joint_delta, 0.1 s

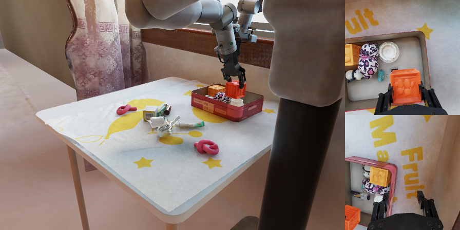R joints 73 60 -86 -78 107 68 -9, 468 -310 142, 10 26 -96, 20 -95 -24, 56. L joints -67 9 90 -93 -54 64 -17, 306 -142 121, -2 -40 -92, -100 2 2, 46. Camera -225 623 384, 70 -60 -40, -65 -76 0

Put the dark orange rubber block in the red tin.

R500500500500500500500501 L499436503546468511541489
